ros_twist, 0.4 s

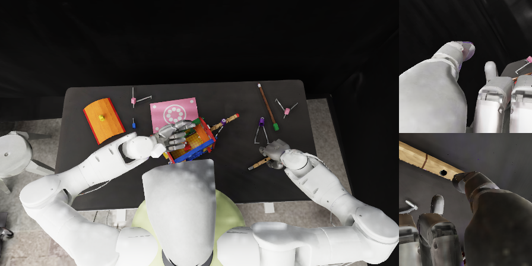R 341 -341 50, 1 -1 -100, -96 -29 -1, 24, tips -41 -76 199, -37 -106 197, -20 -74 103, 1 -77 96, 20 -84 87. L 425 -16 277, 23 -89 39, 3 -40 -92, 24, tips -44 76 198, -42 108 198, -20 74 102, 0 76 96, 18 82 86. Camera 58 -20 1217, 33 -2 -94, -3 -100 1

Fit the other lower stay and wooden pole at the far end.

right_twist: {linear: {x: -0.001, y: -0.001, z: -0.010}, angular: {x: -0.02, y: 0.01, z: 0.01}}
right_gripper: {position: 0.026}
right_thumb: {thumb_x: 0.000, thumb_y: 0.000, thumb_z: 0.000}
right_index: {index_x: 0.000, index_y: 0.000, index_z: 0.000}
right_middle: {middle_x: 0.000, middle_y: 0.000, middle_z: 0.000}
right_ring: {ring_x: 0.000, ring_y: 0.000, ring_z: 0.000}
right_little: {little_x: 0.000, little_y: 0.000, little_z: 0.000}
left_twist: {linear: {x: 0.000, y: 0.000, z: 0.000}, angular: {x: 0.00, y: 0.00, z: 0.00}}
left_gripper: {position: 0.027}
left_thumb: {thumb_x: 0.000, thumb_y: 0.000, thumb_z: 0.000}
left_index: {index_x: 0.000, index_y: 0.000, index_z: 0.000}
left_middle: {middle_x: 0.000, middle_y: 0.000, middle_z: 0.000}
left_ring: {ring_x: 0.000, ring_y: 0.000, ring_z: 0.000}
left_little: {little_x: 0.000, little_y: 0.000, little_z: 0.000}
